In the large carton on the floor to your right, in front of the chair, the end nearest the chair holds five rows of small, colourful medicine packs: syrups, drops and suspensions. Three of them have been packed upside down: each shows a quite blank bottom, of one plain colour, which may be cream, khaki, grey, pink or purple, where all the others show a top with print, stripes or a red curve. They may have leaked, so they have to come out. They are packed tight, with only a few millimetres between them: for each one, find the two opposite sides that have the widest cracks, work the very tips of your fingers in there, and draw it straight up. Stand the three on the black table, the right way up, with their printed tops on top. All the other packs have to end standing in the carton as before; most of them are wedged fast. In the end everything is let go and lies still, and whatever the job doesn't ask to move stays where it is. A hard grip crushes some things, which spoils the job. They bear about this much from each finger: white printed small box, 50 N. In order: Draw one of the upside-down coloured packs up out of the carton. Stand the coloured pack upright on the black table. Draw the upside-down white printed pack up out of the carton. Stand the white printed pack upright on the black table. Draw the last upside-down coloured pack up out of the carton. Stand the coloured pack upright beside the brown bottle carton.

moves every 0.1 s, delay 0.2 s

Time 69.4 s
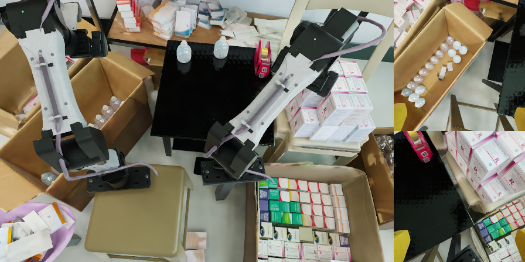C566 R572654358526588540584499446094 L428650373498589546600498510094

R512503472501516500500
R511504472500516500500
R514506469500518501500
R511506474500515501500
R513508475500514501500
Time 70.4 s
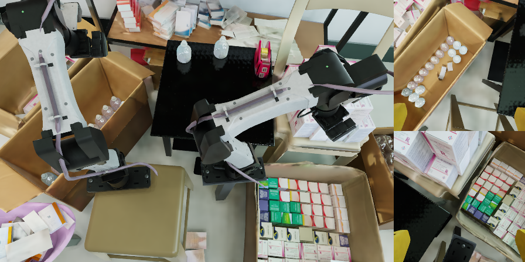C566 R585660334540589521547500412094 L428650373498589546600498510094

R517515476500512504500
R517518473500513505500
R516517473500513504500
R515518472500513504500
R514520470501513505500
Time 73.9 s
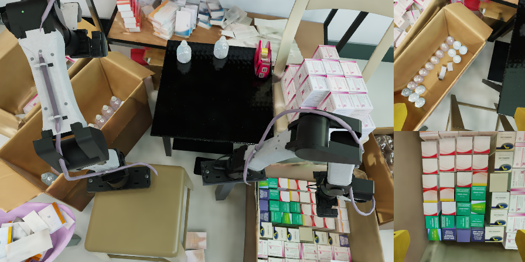C566 R615746299526596500493502400094 L428650373498589546600498510094

R497511504
R497511504
R496511504
R496512504499501502500
R496511504
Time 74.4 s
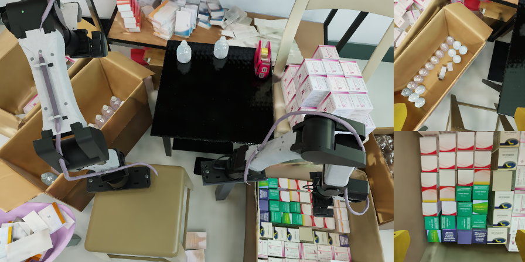C566 R615750300526596500493502400094 L428650373498589546600498510094

R497508503
R498505502
R499503502
R500503502
R500503502
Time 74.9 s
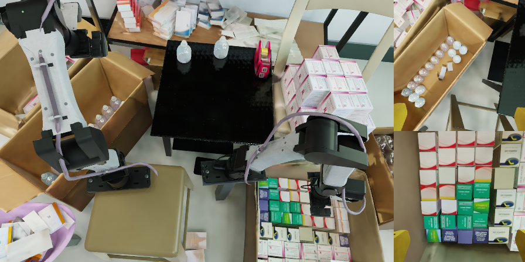C566 R614752300525597500493501400094 L428650373498589546600498510094

R500503502
R500503502
R500503502
R499502501
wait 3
R503508502500500502460
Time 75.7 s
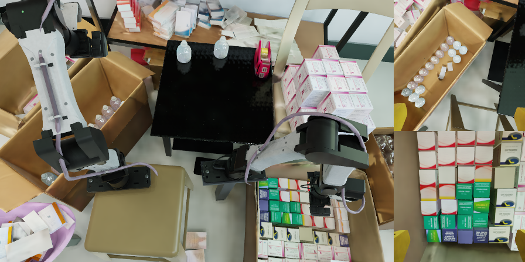C566 R613753301525597499492501400094 L428650373498589546600498510094

R506515505500500504460
R514525507500500507476
R525528507500501508494
R525522505500502505500
R523523505500502505500
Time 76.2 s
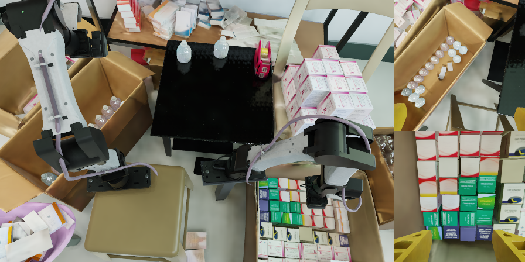C566 R613760303516599500493501400052 L428650373498589546600498510094

R523527505500502506500
R523528505500502506500
R521529506500501505500
R520528505500501504500
R519530504500501503500
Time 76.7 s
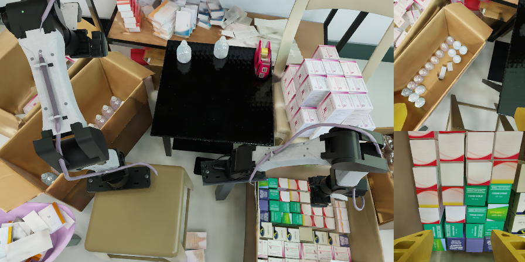C566 R619773306505600500492501400050 L428650373498589546600498510094

R516530504500501503500
R512530503
R511528502
R509519501
R511515501
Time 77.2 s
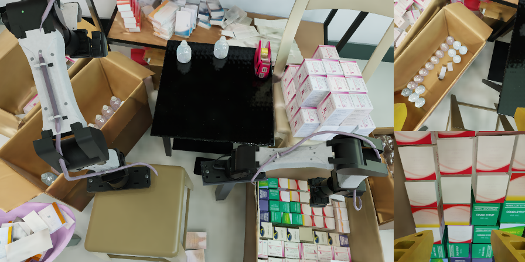C566 R623787308499600501491500400050 L428650373498589546600498510094

R514512500
R513509500
R509509500
R509509500
R510509500
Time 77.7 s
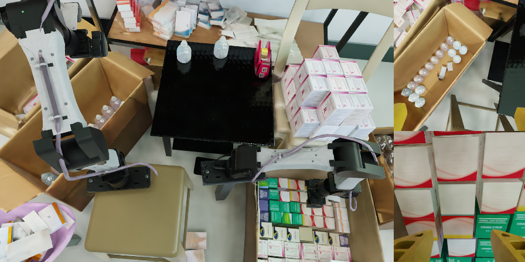C566 R623794309498600501491500400050 L428650373498589546600498510094

R510507500
R510506499
R511506499
R510508500
R509507500
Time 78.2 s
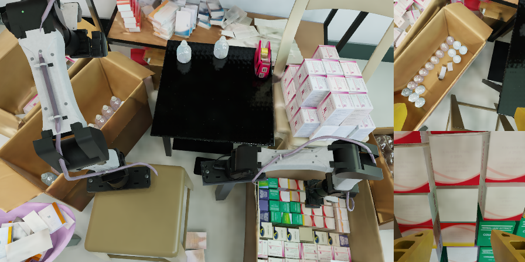C566 R623797309498600501491500400050 L428650373498589546600498510094

R509504500
R509501499
R511499499
R510499499
R510499499
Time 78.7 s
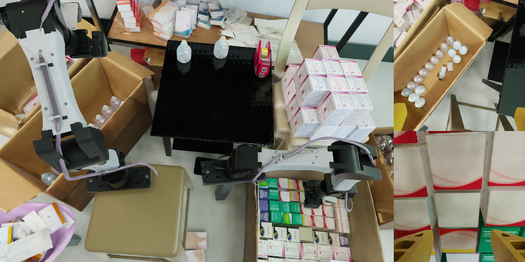C566 R623799309498600501491500400050 L428650373498589546600498510094

R510499499
R510499499
R510499499
R510499499
R510499499
R508500499
R504500500
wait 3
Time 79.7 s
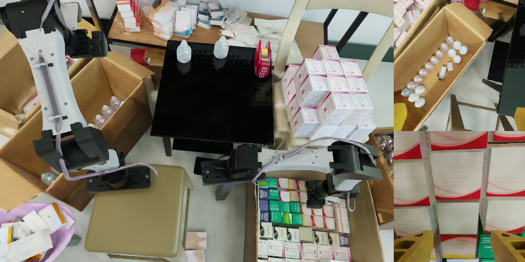C566 R626799309500600500491500400050 L428650373498589546600498510094

R500502501
R500502502
R501503502
R501504503
R502505502
R501505502
R500505501
R500504500
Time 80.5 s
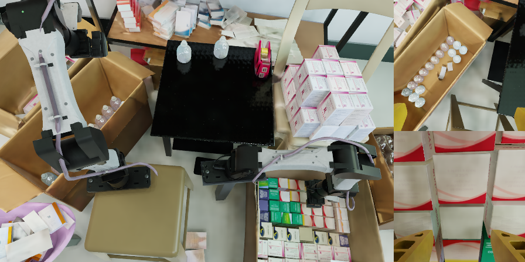C566 R626801310500600500491500400050 L428650373498589546600498510094

R500505500
R501505500
R501505500
R501505500
R502505500
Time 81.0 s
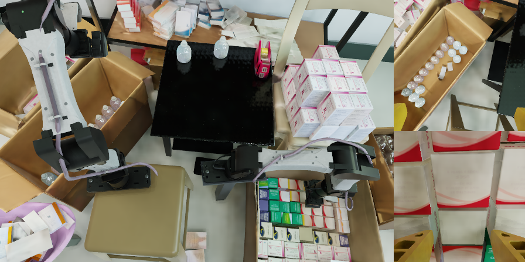C566 R626803310499600500491500400050 L428650373498589546600498510094

R501505500
R501505500
R501505500
R499505500
R496506501500500501500
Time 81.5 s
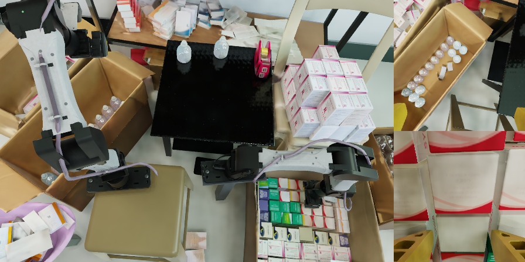C566 R626805310499600500491500400050 L428650373498589546600498510094

R495506501
R493507501
R491509501501500502500
R489510501
R487512502501500503500
R484513502501500504500
R500500500500500500500
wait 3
R497502500500500501495
R494504500500500501495
R493506501500500502500
R492506501
R490508501
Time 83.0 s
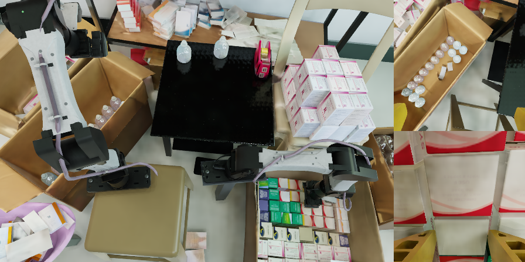C566 R626805310499600500491500400045 L428650373498589546600498510094

R487509501500500503500
R486510501501500504500
R484512501501500504500
R482513501501500505500
R480514502501500505500
R479515502501500505500
R476517502501500506500
R474519502501500507500
R473519502501500507500
R500500500500500500500
hold
R499500500
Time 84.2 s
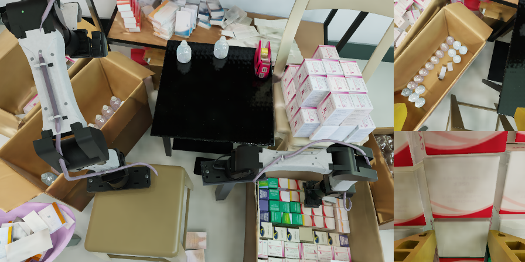C566 R626806310499600499491499400044 L428650373498589546600498510094

R498499500
R498498500
R498497500
R498496500
R497495500
R497495500
R497495500500500500494
R497495500500500500494
R498495500500500501494
R497495500500500501494
R498495500500500500494
R498495500500500500504
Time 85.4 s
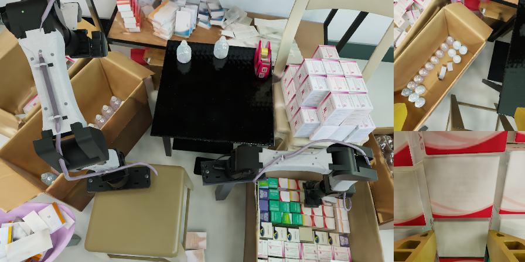C566 R626806310499600499491499400042 L428650373498589546600498510094

R497495500
R497495500
R498495500
R497495500
R498495500
R498495500
R498495500
R498495500
R498495500
R497495500
R498495500
R501496500
R502496500
R502495500
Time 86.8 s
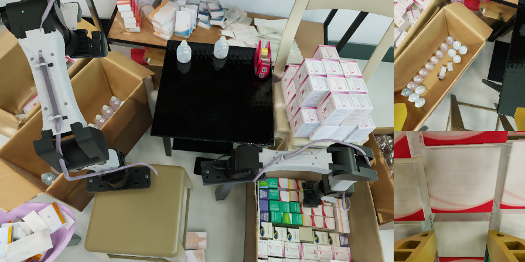C566 R625806310498600499491499400042 L428650373498589546600498510094

R502495500
R503495500
R503495500
R503495500
R503495500
R503495500
R504495500
R507493499 L500500500500500500479
R509491499500500498500 L500500500500500500479
R514488499500500497500 L502501506502499498490
R516484499500500496500 L504501511503499496500
R518476499500500495500 L507503517505498493500
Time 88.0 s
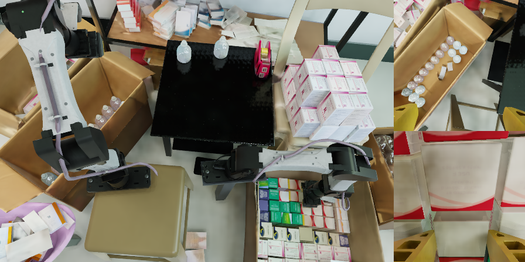C566 R624806310498600499491499400042 L428650373498588547600498510074

R520469499500500495500 L510506520505497490500
R518461499500500495500 L513507522505497488500
R515457499500500496500 L516508522505497487500
R512454499500500497500 L517507522505498486500
R511454499500500497500 L517507521504498486500
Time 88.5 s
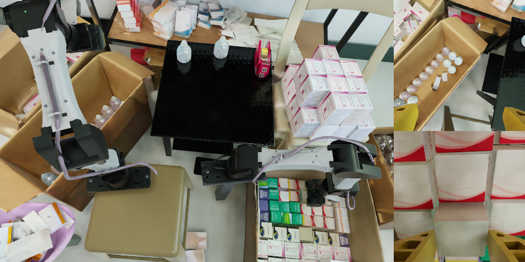C566 R626798310500600499491499400042 L428650380500584555599492512074

R510454499500500496500 L518507521504498486500
R510453499500500496500 L519507521504498486500
R509454499500500497500 L519507519504499485500
R509454499500500497500 L519507519504499485500
R508454499500500497500 L519507518503499485500
